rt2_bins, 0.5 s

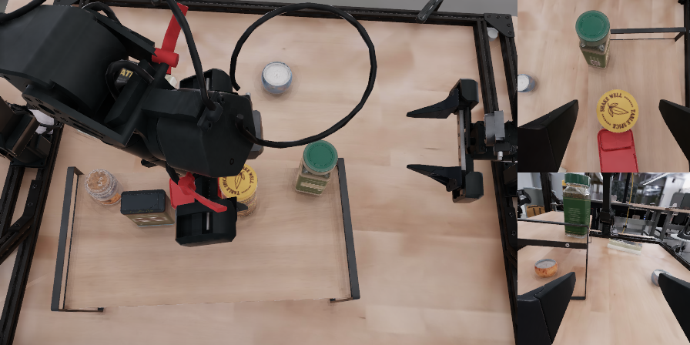R 6 -213 159, 2 99 -13, 99 0 12, 80. L -109 53 283, 6 -48 -88, -99 -10 -1, 79. Camera -270 23 751, 33 1 -94, 6 -100 1

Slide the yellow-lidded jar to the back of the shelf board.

0 128 128 128 128 128 128 0 128 129 121 128 128 127 24
